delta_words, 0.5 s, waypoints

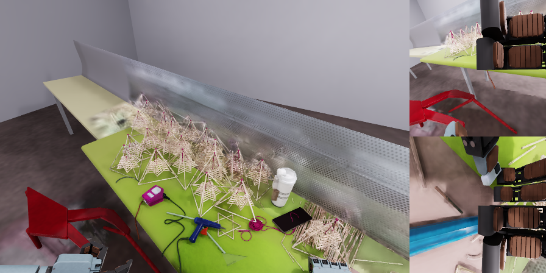R 384 777 282, 8 100 2, -58 7 -81, 9, tips -69 -81 100, -70 -102 106, -46 -107 101, -14 -81 62, 5 -92 53. L -360 713 311, -31 47 82, 95 7 32, 147, tips -81 47 121, -118 210 87, -92 222 82, -12 82 61, 8 92 53. Base. Camera 788, 1 55 83, 100 -1 0

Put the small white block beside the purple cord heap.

R up 31 away 1 tipaway 1 close 1t500500500i500500500m500500500r500500500l500500500 L right 0 tipaway 0 open 1t500500500m500500500r500500500l500500500 B500500500
